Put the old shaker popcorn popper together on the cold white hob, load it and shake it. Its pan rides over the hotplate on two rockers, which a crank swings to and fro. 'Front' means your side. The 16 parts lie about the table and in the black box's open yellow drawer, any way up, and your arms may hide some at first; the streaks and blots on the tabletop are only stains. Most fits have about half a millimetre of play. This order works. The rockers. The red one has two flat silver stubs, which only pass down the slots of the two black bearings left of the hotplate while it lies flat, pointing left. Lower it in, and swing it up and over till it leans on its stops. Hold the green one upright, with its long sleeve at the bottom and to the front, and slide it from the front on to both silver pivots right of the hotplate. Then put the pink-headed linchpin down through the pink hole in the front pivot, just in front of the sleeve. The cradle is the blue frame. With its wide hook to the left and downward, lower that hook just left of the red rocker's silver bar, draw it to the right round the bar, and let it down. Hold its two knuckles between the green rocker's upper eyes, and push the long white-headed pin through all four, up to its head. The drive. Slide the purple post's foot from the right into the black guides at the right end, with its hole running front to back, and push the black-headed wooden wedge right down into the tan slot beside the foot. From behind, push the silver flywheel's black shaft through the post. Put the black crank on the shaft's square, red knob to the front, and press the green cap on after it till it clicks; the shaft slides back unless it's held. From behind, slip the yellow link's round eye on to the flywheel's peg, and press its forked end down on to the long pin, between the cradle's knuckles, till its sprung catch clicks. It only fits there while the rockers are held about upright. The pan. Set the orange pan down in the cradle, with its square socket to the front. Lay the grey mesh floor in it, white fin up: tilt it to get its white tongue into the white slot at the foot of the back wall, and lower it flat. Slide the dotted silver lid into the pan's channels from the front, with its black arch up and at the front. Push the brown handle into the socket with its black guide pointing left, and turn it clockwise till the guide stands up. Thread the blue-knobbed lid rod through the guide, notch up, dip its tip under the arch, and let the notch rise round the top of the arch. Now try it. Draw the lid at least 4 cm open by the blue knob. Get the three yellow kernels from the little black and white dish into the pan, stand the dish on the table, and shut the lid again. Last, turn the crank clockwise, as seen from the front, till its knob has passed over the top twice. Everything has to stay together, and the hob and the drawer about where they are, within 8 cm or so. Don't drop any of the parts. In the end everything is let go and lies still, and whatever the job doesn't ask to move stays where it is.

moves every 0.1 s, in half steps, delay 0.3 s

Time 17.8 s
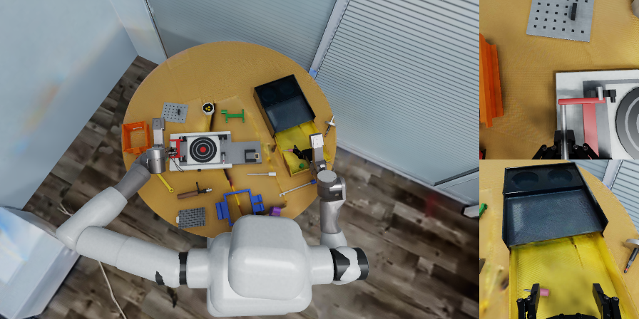C573 R571786354487561578598498518070e590776229 L426796352498587549600499506007e389710256

L498510500
L498510500
L498508500
L498504500
hold
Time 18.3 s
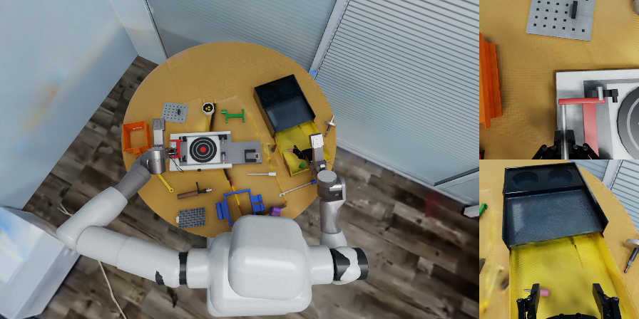C573 R571786354487561578598498518070e590776229 L426797352498587549600499506007e389710256

hold
L498496500499500514493
L498492500498500524493
L500488500498500528493
L502488500500500528493
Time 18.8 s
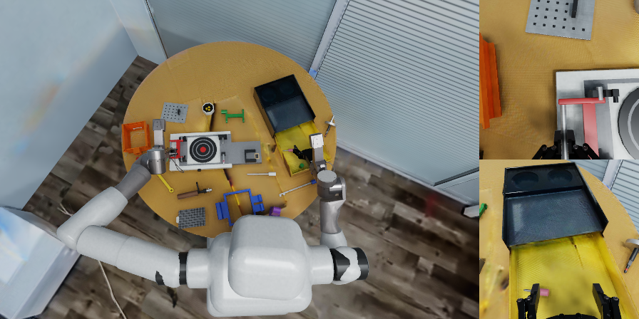C573 R571786354487561578598498518070e590776229 L426797352497587549600501506007e389710257

L502488500500500528493
L502488500498500528493
L502488500498500528493
L504488500498500528493
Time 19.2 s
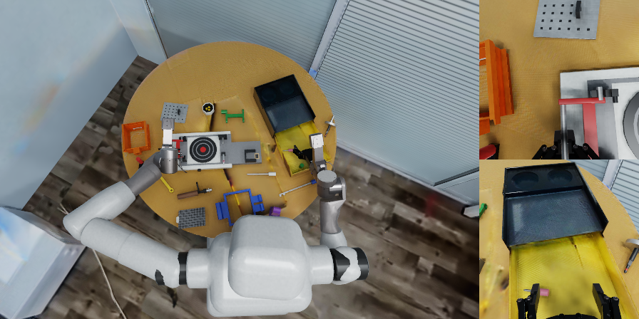C573 R571786354487561578598498518070e590776229 L426795352480585548598520506007e392710264

L504488500498500526494
L504490502498500526494
L502494502499500516494
hold
